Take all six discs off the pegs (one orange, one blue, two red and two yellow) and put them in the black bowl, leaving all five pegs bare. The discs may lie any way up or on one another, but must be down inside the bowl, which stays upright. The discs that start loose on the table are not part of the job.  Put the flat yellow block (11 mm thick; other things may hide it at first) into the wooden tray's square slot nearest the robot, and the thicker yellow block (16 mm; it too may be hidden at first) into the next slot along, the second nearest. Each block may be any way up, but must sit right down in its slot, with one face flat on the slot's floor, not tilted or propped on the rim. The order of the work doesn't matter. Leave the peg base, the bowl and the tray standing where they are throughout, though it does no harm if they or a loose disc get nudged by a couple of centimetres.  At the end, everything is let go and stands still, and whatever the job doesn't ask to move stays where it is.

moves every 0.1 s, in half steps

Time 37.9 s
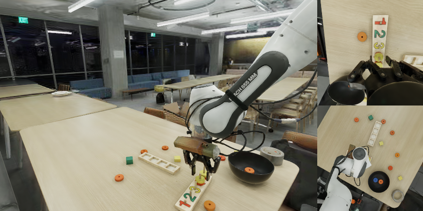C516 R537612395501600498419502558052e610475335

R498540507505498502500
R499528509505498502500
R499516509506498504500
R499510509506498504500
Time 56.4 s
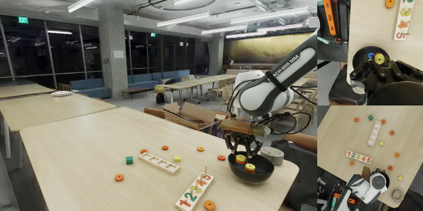C516 R580601406500600497419502559037e631469321

R549548494509498501490
R543546496506498500490
R534544499506498500490
R526540502506498500490
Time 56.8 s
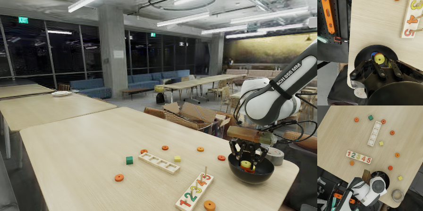C516 R585608405500600498419501559037e630470323

R520536502506498500490
R516530503
R516526503
R516524503
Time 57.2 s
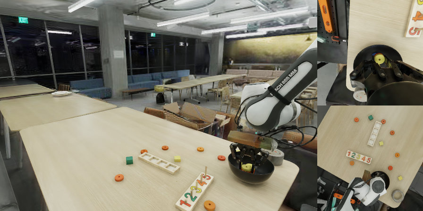C516 R586612405500600498419501559037e628470325

R515522501
R515522501
R513516500
R513510500
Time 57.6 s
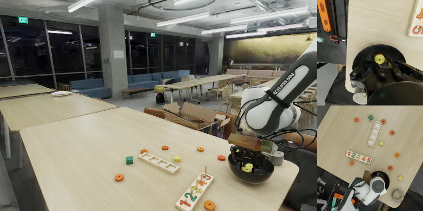C516 R586614405500600498419501559037e627471327

R511506501
R511502501
R511502501
R511502501
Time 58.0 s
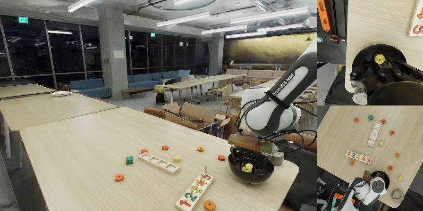C516 R586615405500600499419501559037e627471328

R510500499504498501514
R508498497502498499508
R506496498502498499508
R502494499
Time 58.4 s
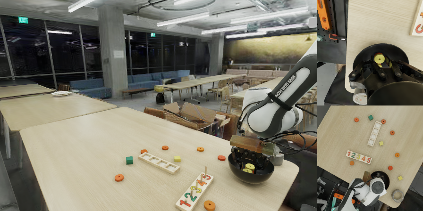C516 R588616405500600500419500558044e627471328

R501494497
R499494498
R499496498
hold
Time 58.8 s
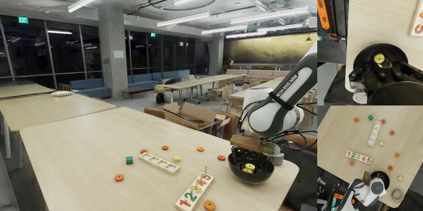C516 R588615405500600501418500558044e628470327

hold
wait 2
R501478502
R501454504
R506438519498506501500
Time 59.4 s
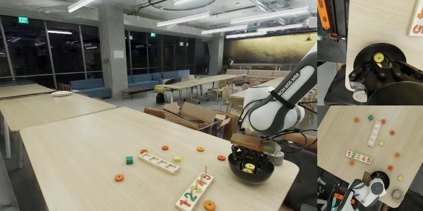C516 R588613406500600501418499558044e629470325

R510428535497510499500
R516434558497522499500
R520444576497534497500
R517464568495532498500
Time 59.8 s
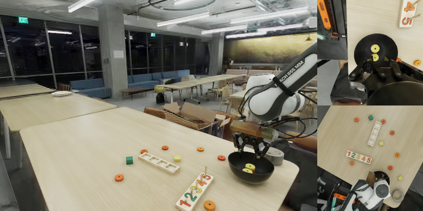C516 R591603413498600503424497565044e632470322

R515480575495536498500
R514492584493540498500
R508502571492534496500
R506510578490538497500
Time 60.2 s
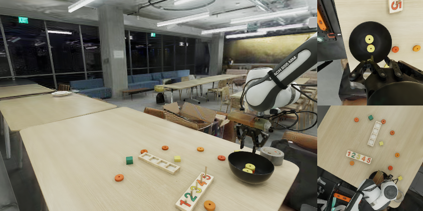C516 R595599423499600504436497577044e631470326

R504514585491542499500
R499514572491536499500
R502518580491538499500
R502520586492542501500
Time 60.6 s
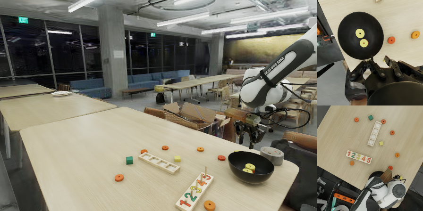C516 R598599434500600504451497587044e627472333

R499520572492534501500
R499530572492534501500
R497536566492532501500
R494540563492530501500
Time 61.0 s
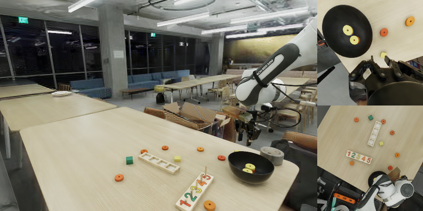C516 R601601444500600504466496594044e624474340

R492540558492526501500
R491540548492520501500
R488540538492516501500
R487536530492512501500
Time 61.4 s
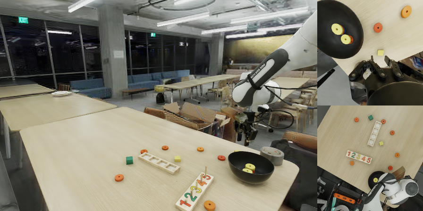C516 R602604450500600503474497596044e622477346

R485534524492508501500
R484532522494508500500
R484532520494508502500
R484532520494508502500
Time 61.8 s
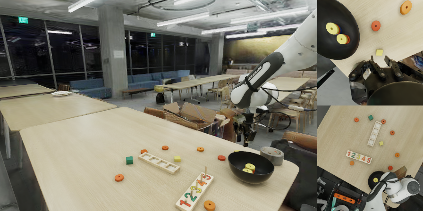C516 R603606452501600503476498597044e620479349

R483530518494506502500
R484526516494506502500
R481522513494504502500
R482520510494504502500
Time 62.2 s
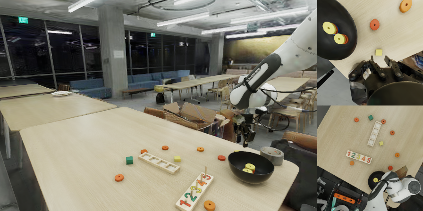C516 R603608453501600502477498597044e620480350

R482518508494504502500
R481518506494504502500
R483516506
R486512503
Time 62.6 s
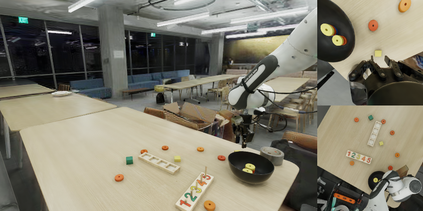C516 R602609454500600501478499598044e619481352

R489506499
R493500498
R497498497
R499496496
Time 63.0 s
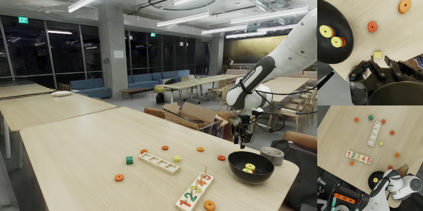C516 R601610454500600500478500598044e618482354

R501496496
R501496496
R501496496
R501496497
R501496497
R503496497
R503496497
R503498497
R503498497
R502498495
R501500496
R501500496
R501502496
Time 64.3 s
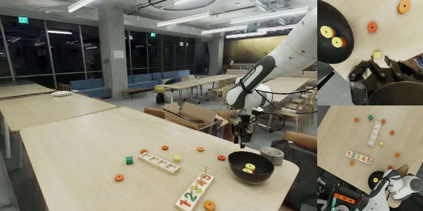C516 R601610454500600500478500598044e618481353

hold
hold
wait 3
R503518508
R505538513
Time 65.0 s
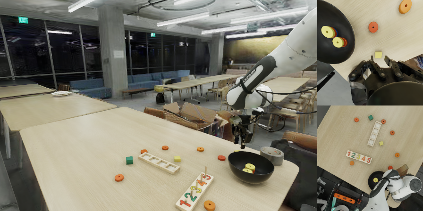C516 R601610453500600499479501598044e618481353

R505542513
R503542516
R500544519
R500544519
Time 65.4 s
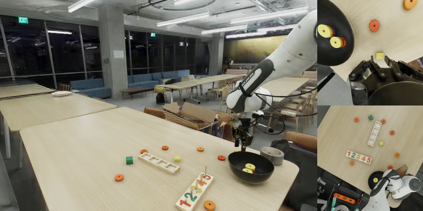C516 R602614453501600498479502598044e617483355

R498540520
R498534518
R498526518
R498520518
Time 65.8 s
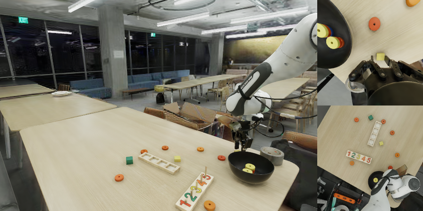C516 R602617453501600498480502598044e616484356

R498516518
R498516518
R497514516
R498512511
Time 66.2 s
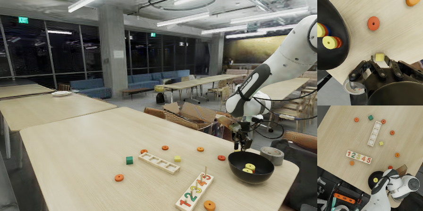C516 R602619454501600500479501598044e616485357

R499506509
R499500509
R498498507501502502472
R499498504501502502472
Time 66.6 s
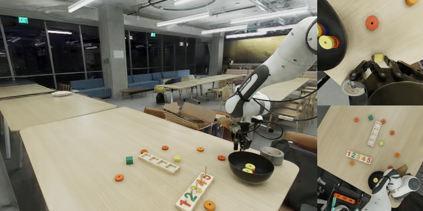C516 R601619455500600500479500598036e616485358

R500498500500500500475
R499500498500500500485
R501490497500500500487
R501480497500500500487
R501460497500500500487
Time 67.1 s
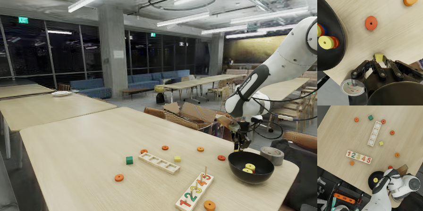C516 R601619456500600501479499598030e616485358

R502442495
R503446490
R505458484
R509472482
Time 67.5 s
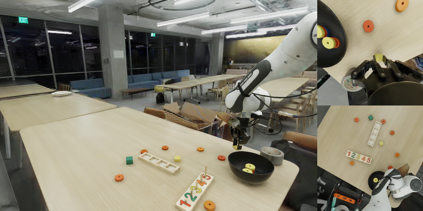C516 R600613458498600502479497598030e617484356

R510484480494500496490
R512488479494500496490
R512488481494500496490
R510488486
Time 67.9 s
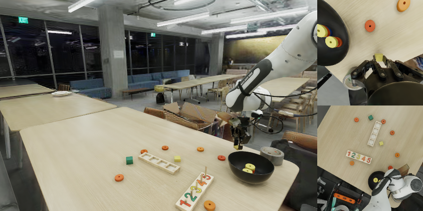C516 R601613456499600500478499598030e617483356

R507490489
R501494491
R498498494
R496502495
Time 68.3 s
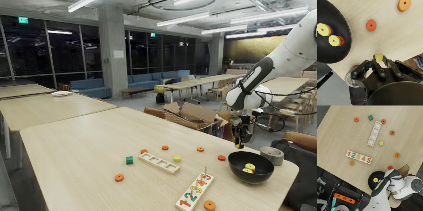C516 R601611456500600500478500598030e618483355

R499504496
R501504496
R502502499
hold
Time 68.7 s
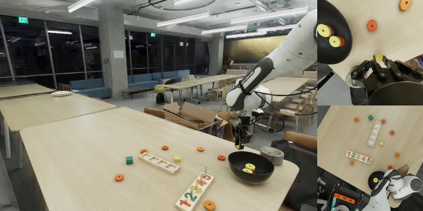C516 R601612455500600499479501598030e617483355

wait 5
R479490494502498499490
R458480487502496499490
R433468477502490499490
R417460469501484502490
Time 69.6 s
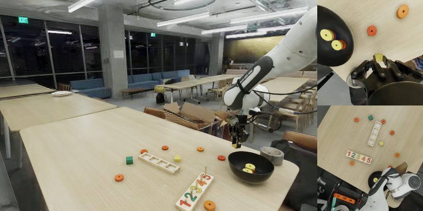C516 R595609454501600501476499597030e617481353

R416458463498482501490
R417466461496482501490
R419474460496482499490
R421482462496482499490
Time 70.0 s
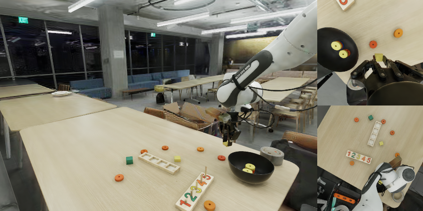C516 R582604449500600501466498594030e615480349

R419490460497480499490
R417494461497480499490
R415498462497480499490
R413500462496480499490
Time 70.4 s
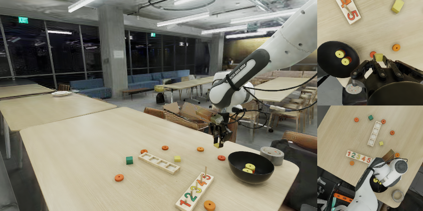C516 R568603443499600502457498590030e613479346

R414500464496478499490
R413498469497478499490
R411498474497478497490
R409500474497478497490
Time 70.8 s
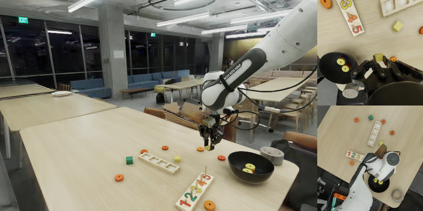C516 R555602437499600502447498585030e610479345

R407502477497478497490
R406508479497478497490
R404510480495478498490
R405512482495478498490
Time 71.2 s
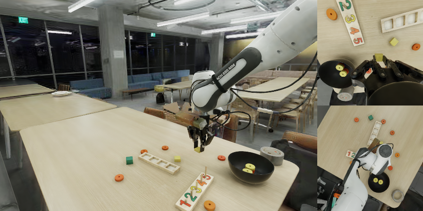C516 R542601431499600502438498579030e607480344

R403516483495478498490
R403522483497478497490
R403526483496476495490
R408532483496478495490
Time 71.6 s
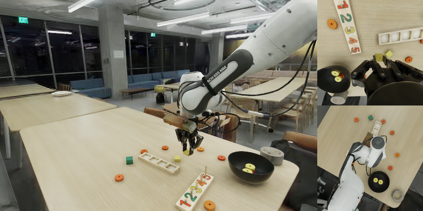C516 R528602426499600502431497572030e602483345

R415534487494480496490
R425536492495482498490
R438534498495484498490
R454528503495486498490
